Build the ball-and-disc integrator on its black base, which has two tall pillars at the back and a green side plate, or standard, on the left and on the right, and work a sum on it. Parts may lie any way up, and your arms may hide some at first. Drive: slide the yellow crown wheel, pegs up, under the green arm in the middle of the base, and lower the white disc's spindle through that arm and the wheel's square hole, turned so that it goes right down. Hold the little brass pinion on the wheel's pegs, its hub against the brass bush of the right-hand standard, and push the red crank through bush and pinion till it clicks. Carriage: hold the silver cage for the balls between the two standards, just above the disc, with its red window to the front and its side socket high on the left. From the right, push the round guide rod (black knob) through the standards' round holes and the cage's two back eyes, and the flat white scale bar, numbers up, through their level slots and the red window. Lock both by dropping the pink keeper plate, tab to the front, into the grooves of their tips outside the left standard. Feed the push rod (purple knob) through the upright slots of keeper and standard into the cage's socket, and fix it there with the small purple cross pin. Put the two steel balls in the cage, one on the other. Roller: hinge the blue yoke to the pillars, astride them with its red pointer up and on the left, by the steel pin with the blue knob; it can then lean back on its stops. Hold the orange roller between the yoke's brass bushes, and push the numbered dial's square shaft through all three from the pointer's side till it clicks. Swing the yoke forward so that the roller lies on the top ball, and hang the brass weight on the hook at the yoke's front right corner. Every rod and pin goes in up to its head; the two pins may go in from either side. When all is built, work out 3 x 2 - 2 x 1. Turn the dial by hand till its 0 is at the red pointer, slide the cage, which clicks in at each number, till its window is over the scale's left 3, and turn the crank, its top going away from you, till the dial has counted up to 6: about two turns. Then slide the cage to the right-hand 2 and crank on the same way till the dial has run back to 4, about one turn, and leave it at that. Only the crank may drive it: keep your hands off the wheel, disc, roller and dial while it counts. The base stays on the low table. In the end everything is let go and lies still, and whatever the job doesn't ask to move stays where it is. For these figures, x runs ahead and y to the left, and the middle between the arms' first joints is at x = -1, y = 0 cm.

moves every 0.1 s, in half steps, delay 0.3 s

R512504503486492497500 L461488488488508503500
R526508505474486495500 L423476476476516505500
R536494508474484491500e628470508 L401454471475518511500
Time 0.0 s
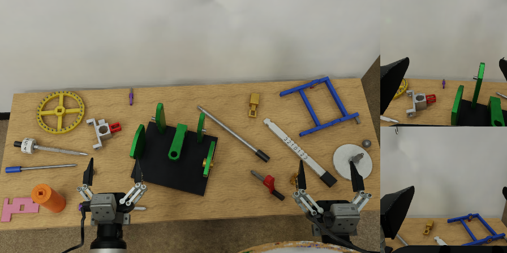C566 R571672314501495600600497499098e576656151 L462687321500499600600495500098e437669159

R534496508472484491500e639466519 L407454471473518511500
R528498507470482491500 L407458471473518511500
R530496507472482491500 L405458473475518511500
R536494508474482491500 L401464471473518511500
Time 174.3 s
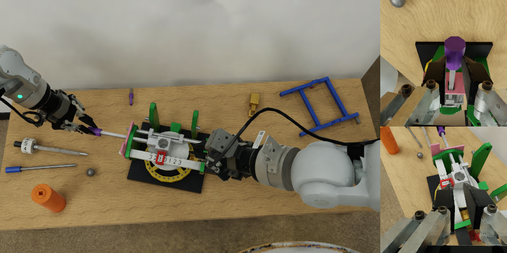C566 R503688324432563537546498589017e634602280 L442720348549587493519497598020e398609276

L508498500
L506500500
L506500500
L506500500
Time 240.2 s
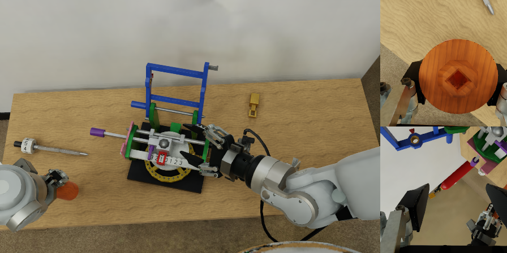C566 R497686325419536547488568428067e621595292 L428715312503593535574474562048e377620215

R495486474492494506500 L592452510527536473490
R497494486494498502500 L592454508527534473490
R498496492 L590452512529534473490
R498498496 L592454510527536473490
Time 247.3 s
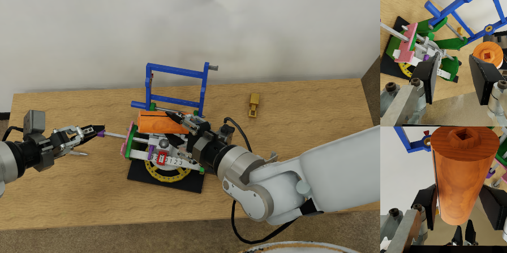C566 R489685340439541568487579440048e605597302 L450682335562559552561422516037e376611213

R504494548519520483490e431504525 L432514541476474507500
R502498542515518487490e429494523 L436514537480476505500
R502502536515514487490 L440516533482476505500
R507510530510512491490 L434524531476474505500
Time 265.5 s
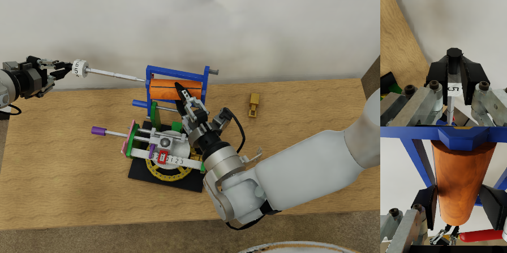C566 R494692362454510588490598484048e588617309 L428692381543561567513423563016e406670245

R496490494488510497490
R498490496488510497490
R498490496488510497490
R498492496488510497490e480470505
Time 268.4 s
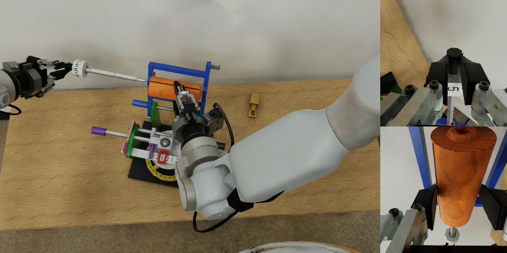C566 R494691362474536590491592461048e575600311 L428692381543561567513423563016e406670245

R502504506
R500502504
Re490496500
Re492498500
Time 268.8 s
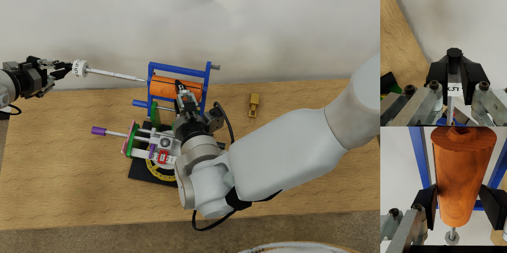C566 R494691363476536590492592462048e574600311 L428692381543561567513423563016e406670245

hold
hold
hold
R502504504
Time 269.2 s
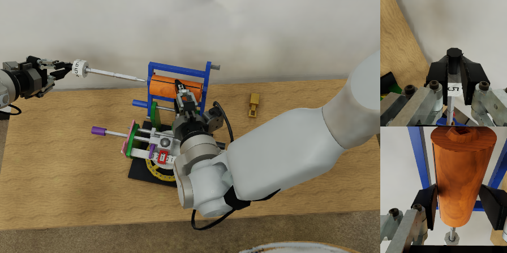C566 R494692363476536590492592461048e574600311 L428692381543561567513423563016e406670245

R504506510
R504506508
R504506508500502500490
R504508510
R502506508
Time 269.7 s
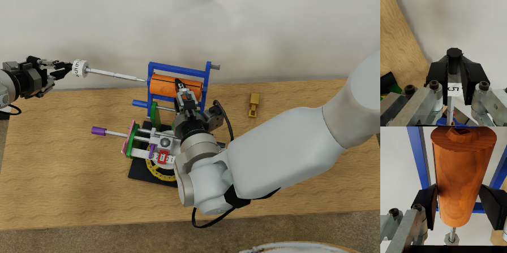C566 R494692364476536590492592462048e574600311 L428692381543561567513423563016e406670245

R502506508
R502508508
R502508506
R500504502
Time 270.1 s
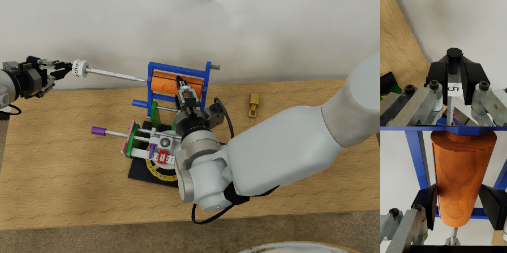C566 R495693366476536590492592462048e574600311 L428692381543561567513423563016e406670245

hold
R498504498
R498504498
hold
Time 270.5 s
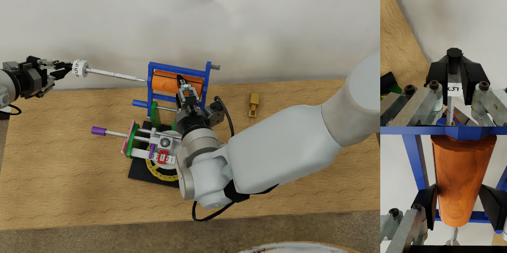C566 R495694367476536590492592462048e574600311 L428692381543561567513423563016e406670245

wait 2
R500500498 L504502504
L508504508
L508504506
L508502500
L510500498
L516500497
L516500497
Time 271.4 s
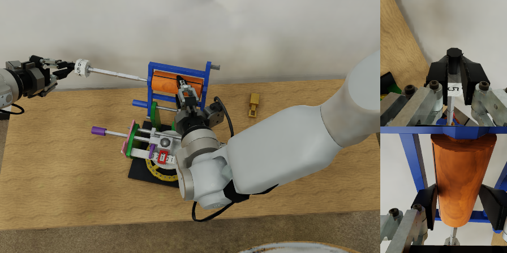C566 R495694367476536590492592462048e573600311 L429692382543561567513423563016e407670246

L516502497
L516502497e512512497
L518502495e514514497
L516498495
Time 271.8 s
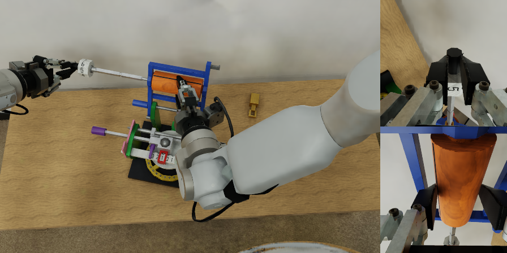C566 R495694367476536590492592461048e573600311 L431692382542561567513423562016e408671245

L514498495
L514500497
L516500497
L512500497
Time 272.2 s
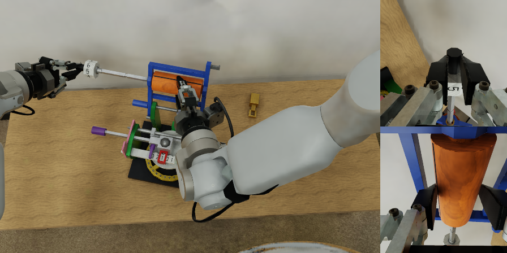C566 R495694367476536590492592461048e573600311 L435692381543561567513423563016e409673245

L512500497
L514500497
L518500495
L518500495
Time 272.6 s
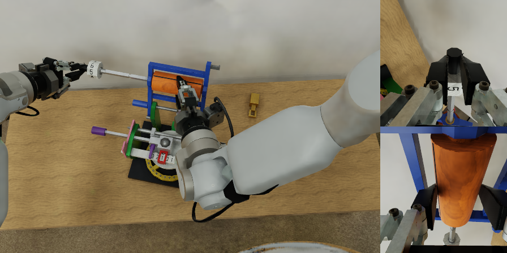C566 R495694367476536590492592461048e573600311 L437692380542561567513423563016e410674245

L518500497
L516502497e514512499
L516502495e514512497
L516500495
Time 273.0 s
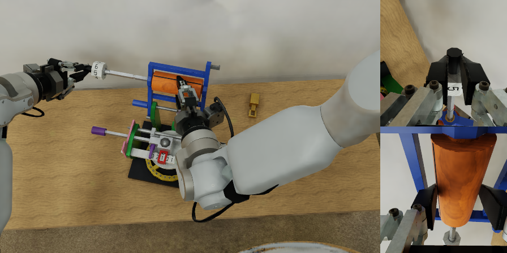C566 R495694367476536590492592461048e573600311 L440692380542561567513423563016e411675244

L514500497
L516500497
L516500495
L514500497
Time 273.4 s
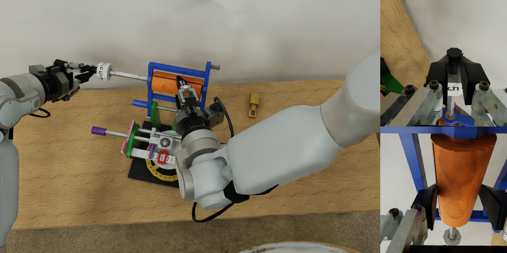C566 R495694367476536590492592461048e573600311 L443692379542561567513423563016e413676244

L514500497
L516500497
L520500495
L526500493
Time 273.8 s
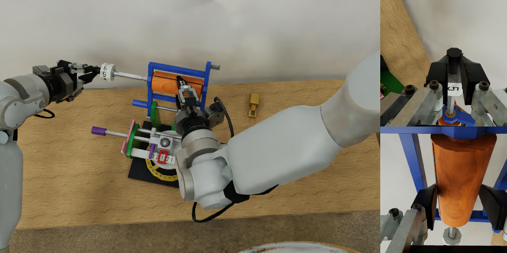C566 R495694367476536590492592461048e573600311 L445692379542561567513423563016e414677244

L530500493
L534500494
L500500500500500500490
hold
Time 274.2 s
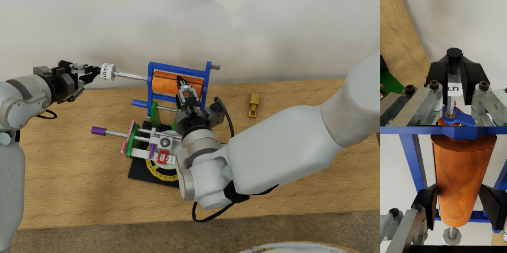C566 R495694367476536590492592461048e574600311 L445692378540562568512423563016e414677244

L504500498
L504500498
L504500500
L508500498500504498490
R498498498 L510500496500508496490
L514500497500506496490
L516500497
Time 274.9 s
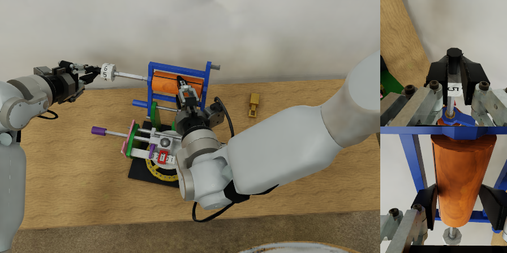C566 R495694367476536590492592461048e574600311 L445692378540562568512423563016e414677243

L516500497
L516500497
L518500497
L522500495
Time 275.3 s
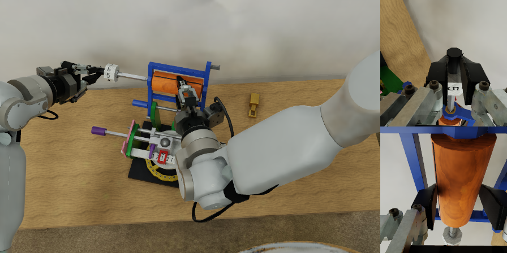C566 R495694367476536590492592461048e573600311 L448692378543561567512423562016e414678243

L526500495
L520500495
L516500497
L518500497
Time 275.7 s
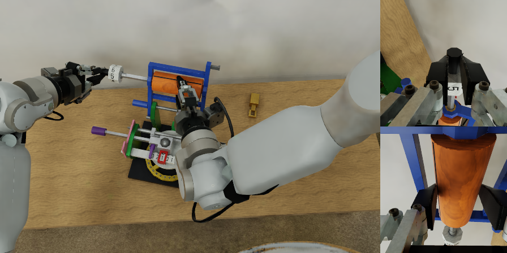C566 R495694367476536590492592461048e573600311 L451692377543561567512423562016e415678243

L516500497
L518500495e496498498
L520500495e496498498
L518500495
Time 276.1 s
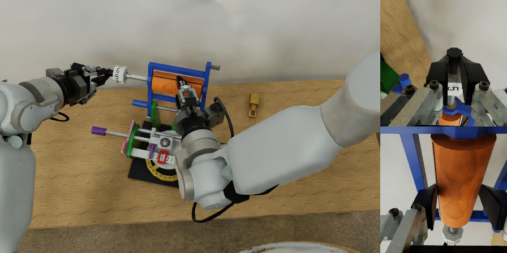C566 R495694367476536590492592461048e573600311 L453692377543561567512423562016e416679243

L516500497
L516500497
L520500495
L520500495
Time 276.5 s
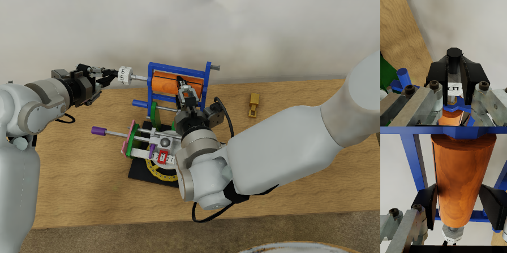C566 R495694367476536590492592461048e573600311 L456692376543561567512423563016e416679243

L520500495
L518500495
L518500497
L518500497
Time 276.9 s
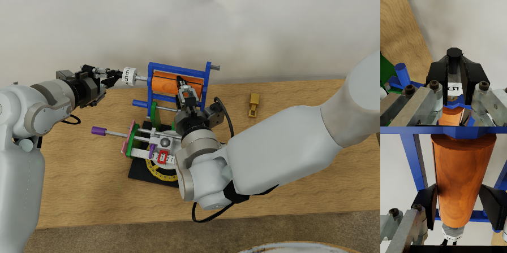C566 R495694367476536590492592461048e573600311 L459692375543561567512423562016e417680243

L518500495
L518500495
L520500495
L520500495
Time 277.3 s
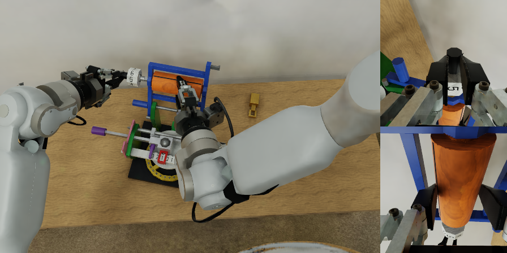C566 R495694367476536590492592461048e573600311 L462692375543561567512423562016e418680243

L520500495
L514500497
L518500495
L520500495
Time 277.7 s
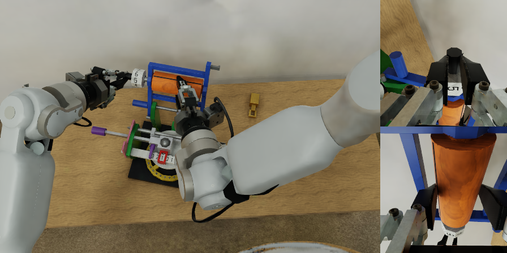C566 R495694367476536590492592461048e573600311 L464692374542561567512423563016e419681242

L516500497
L510500498
L508500498
L508500498
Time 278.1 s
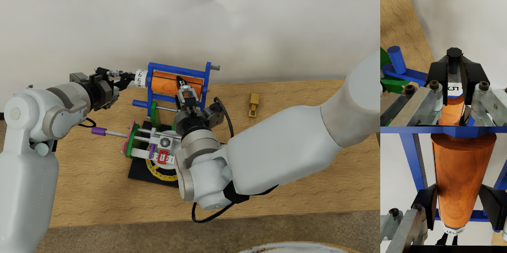C566 R495694367476536590492592461048e573600311 L466692374543561567512423562016e419681242

L508500498
L508500498
L508500498
L508500498
L508500498
R500500500500500500514 L508500498
R500500500500500500511 L508500498
R508488468500500500509 L508500498
R517478439 L508500498
